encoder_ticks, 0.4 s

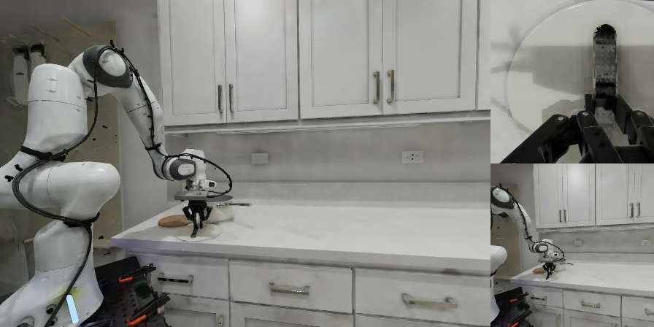R joints 71 6 -52 -148 12 154 -36, 433 144 32, 3 3 -100, -70 71 0, 22. Camera 58 -678 342, 62 78 -4, 78 -62 -2
2855,2115,1461,362,2180,3796,1634,22

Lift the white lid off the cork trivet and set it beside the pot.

2856,2117,1461,360,2181,3797,1633,52
